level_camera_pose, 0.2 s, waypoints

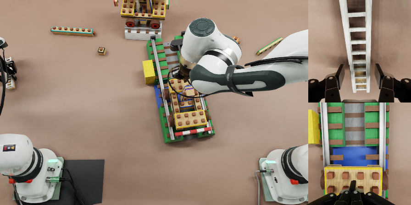R 124 865 429, -2 100 3, 99 1 17, 0. L -735 1017 507, 8 95 -31, 96 0 27, 55. Camera 1035, -1 94 35, 100 1 0
R531716357498600503599501517000 L316754377508595469596500527055

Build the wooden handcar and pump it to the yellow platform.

R531708356497600502599502517000 L317755377510595470596499529056
